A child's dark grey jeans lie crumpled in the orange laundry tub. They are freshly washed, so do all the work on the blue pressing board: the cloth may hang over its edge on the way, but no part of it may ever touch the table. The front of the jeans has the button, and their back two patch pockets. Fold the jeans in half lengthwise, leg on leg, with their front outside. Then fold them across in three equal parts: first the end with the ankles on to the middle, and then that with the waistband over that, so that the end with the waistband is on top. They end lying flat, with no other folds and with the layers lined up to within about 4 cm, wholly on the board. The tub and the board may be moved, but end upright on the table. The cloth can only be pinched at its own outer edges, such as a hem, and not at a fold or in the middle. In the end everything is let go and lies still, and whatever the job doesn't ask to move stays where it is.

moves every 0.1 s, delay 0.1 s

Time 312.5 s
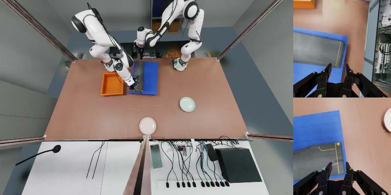C570 R460722357519598498483501401044e383602442 L476726475490600502498498600044e589608489

R503513496499490506500 L496497503498512505500
R501510496500493505500 L494495504498508504500
R499509497500496505500 L492493504498506504500
R499508498500497504500 L491492503498505503500
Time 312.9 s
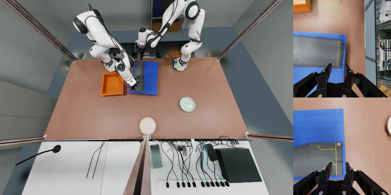C570 R461723357517598498489499401044e384602441 L477727475489599502505499600044e590607488

R499508498501497504500 L491492503498504503500
R499508499501498504500 L491492502498504503500
R500507498501498503500 L492493502499503502500
R500505498 L495495501
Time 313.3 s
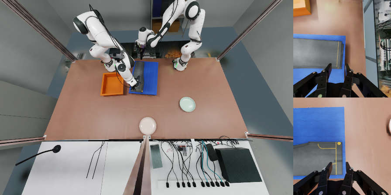C570 R461724357515599498491500400044e385603440 L476726475487599501508500600044e590607487

R501503499 L496497499
R500501500 L497498498
L497500498
R499498501 L498500499
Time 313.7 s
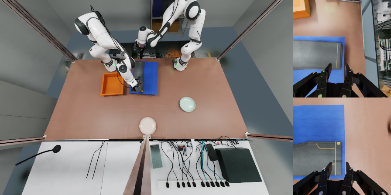C570 R461726356514599499492500400044e387604439 L475725475486599501509500600044e590606486

R499498501
R499498501
R499498501
R499498502
R499498502
R499498502
R499498502
R499498502
R499498502
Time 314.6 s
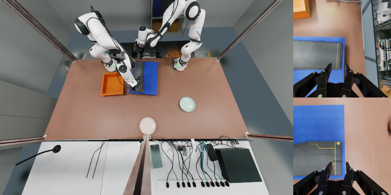C570 R461725356514599499492500400044e387604439 L475725476486599501509500600044e590607486

R499499502
hold
L499501498
L499501498
